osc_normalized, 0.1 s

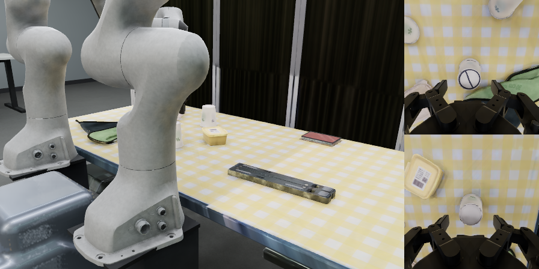R 338 81 110, 0 0 -100, -100 -6 0, 85. L 412 265 110, 0 0 -100, -100 -6 0, 85. Camera -360 -764 392, 67 68 -31, 71 -70 0

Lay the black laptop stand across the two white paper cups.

[0.005, -0.002, -0.051, -0.002, -0.003, -0.002, -1.00, 0.004, 0.000, -0.051, 0.000, 0.000, 0.000, -1.00]
